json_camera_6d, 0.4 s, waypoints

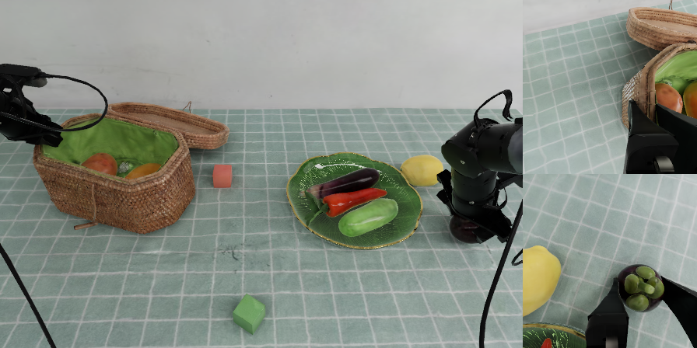R 369 86 625, 40 55 73, 35 65 -68, 59. L -393 -65 664, 14 28 95, 96 18 -20, 17. Camera 517, 1 -74 -68
{"right": {"position": [0.369, 0.086, 0.625], "rotation": [0.850, -0.523, -0.067, 0.346, 0.649, -0.678], "gripper": 0.059}, "left": {"position": [-0.393, -0.065, 0.664], "rotation": [0.231, -0.941, 0.248, 0.963, 0.184, -0.199], "gripper": 0.017}}

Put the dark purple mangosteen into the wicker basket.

{"right": {"position": [0.369, 0.086, 0.625], "rotation": [0.850, -0.522, -0.067, 0.345, 0.649, -0.678], "gripper": 0.049}, "left": {"position": [-0.387, -0.048, 0.635], "rotation": [0.129, -0.956, 0.262, 0.988, 0.103, -0.111], "gripper": 0.004}}
